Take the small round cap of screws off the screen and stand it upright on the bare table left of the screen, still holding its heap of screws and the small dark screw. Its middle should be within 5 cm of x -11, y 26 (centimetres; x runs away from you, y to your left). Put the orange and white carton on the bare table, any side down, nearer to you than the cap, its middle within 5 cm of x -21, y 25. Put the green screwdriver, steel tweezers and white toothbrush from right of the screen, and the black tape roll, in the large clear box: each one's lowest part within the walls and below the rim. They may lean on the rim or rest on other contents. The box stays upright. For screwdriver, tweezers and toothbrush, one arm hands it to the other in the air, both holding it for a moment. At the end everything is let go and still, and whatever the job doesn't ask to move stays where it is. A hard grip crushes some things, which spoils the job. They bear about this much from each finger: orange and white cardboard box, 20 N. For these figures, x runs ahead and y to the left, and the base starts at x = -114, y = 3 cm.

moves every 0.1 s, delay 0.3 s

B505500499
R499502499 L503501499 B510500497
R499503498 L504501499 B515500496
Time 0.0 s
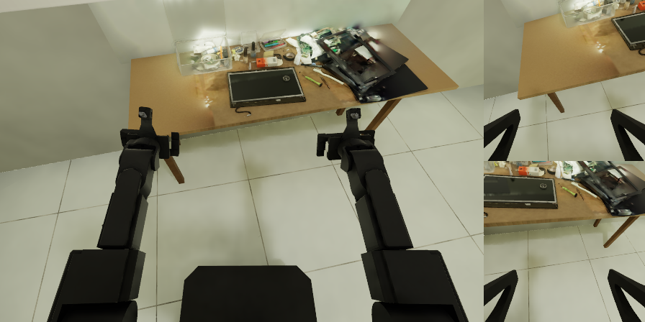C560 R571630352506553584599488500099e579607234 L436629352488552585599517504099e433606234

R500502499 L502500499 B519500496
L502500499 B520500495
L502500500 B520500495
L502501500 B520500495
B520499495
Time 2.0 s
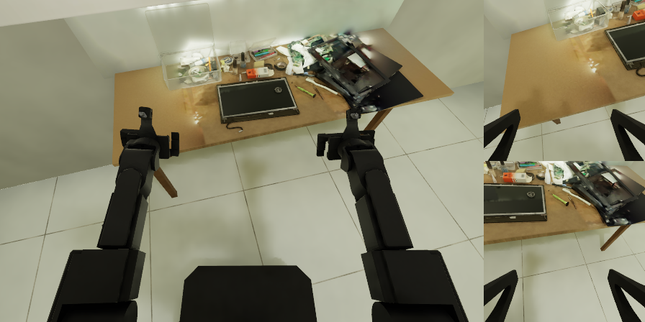C560 R572629344507553584599488500099e579605226 L436628345488552585599517504099e433605227

B520498495
B520498495
B520499495
B520499495
B520499495
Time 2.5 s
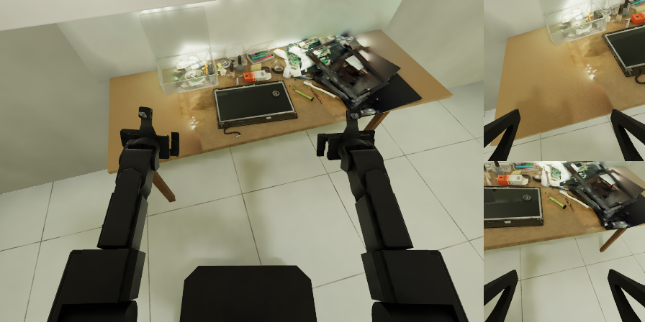C560 R571627353506553584599488500099e578603236 L435625354488552585599517504099e432603236

B520499495
B520498495
B520498494
B520498495
B520499495
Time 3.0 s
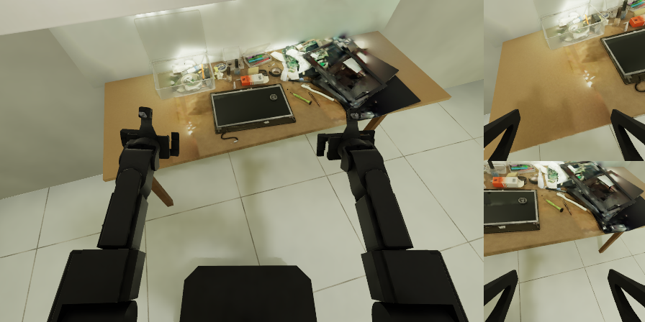C560 R575631346506553584599488500099e582608228 L440630346488552585599517504099e436607228

B520499495
B520499495
B520499495
B520498495
B520498495
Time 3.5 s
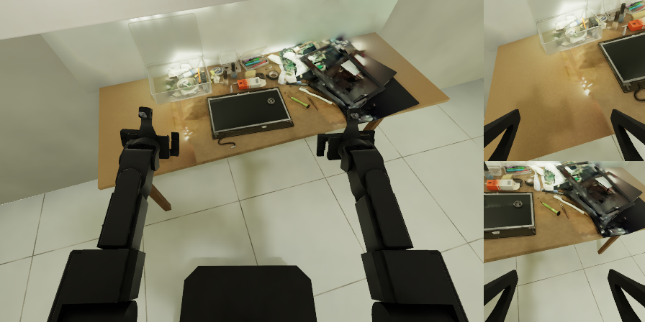C561 R574633347507553584599488500099e581610230 L439632348488552585599517504099e435610230

B520498495
B520499495
B520499495
B520499495
B520499495
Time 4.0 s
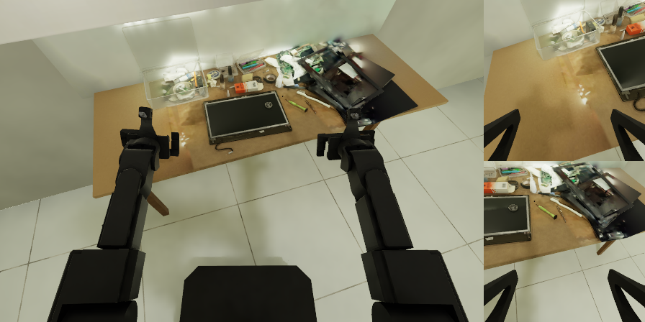C560 R571630352506553584599488500099e578606234 L436629352488552585599517504099e432606234

B520498495
B520498494
B520498495
B520499495
B520499495
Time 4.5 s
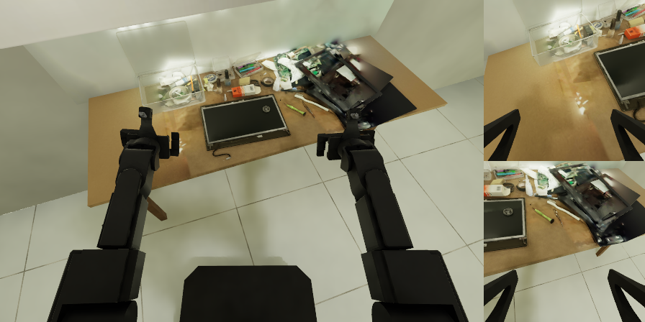C560 R572631349506553584599488500099e580608231 L437630349488552585599517504099e434607231

B520499495
B520499495
B520498495
B520498495
B520498495
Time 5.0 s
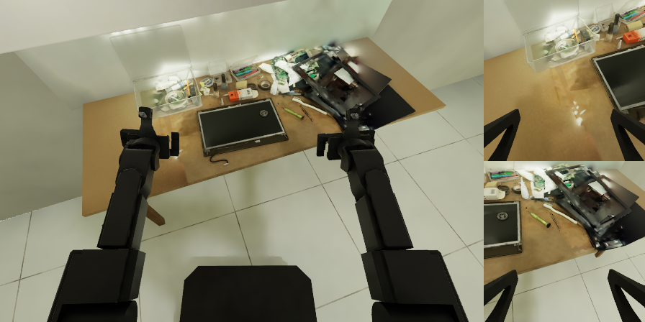C560 R570633347506553584599488500099e577610229 L435632347488552585599517504099e431609229

B520499495
B520499494
B520499494
B520499495
B521499495
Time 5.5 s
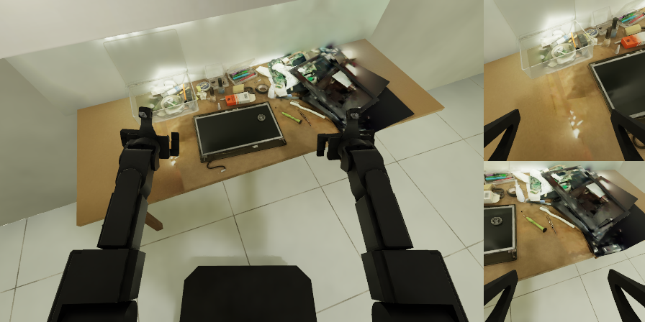C560 R572630348506553584599488500099e579607231 L437629349488552585599517504099e433606231

B520499495
B520498495
B520498495
B520498495
B520499495
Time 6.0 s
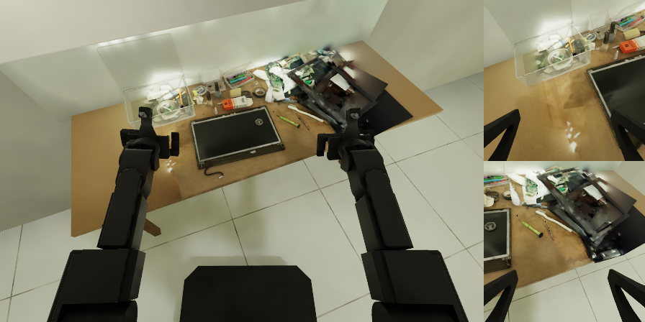C560 R569632349507553584599488500099e576609231 L434631350488552585599517503099e430608232

B520499495
B520499495
B520499495
B521499495
B521499495
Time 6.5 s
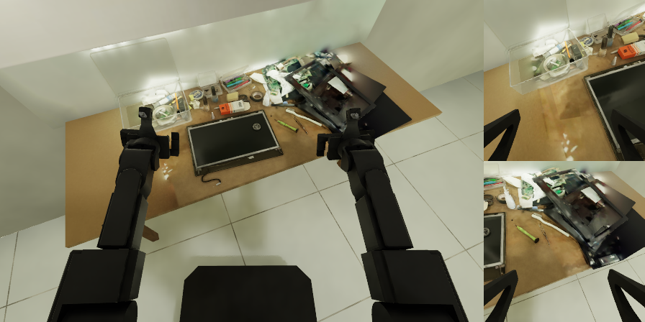C560 R572631348507553584599488500099e579607231 L436629349488552585599517504099e433607231

B521498495
B520498495
B520498495
B520499494
B520499494
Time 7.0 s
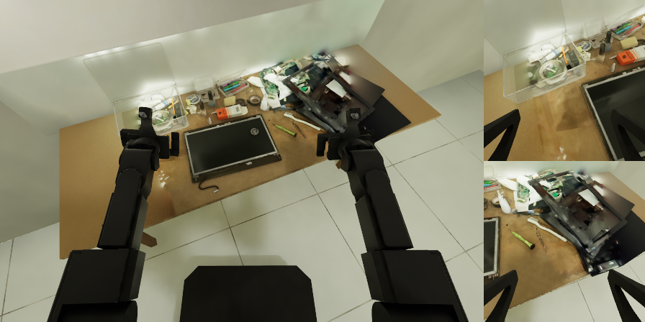C561 R570635350506553584599488501099e578612232 L435634349487552585598517505099e432611231

B520499495
B520499495
B520499495
B520499495
B520498495
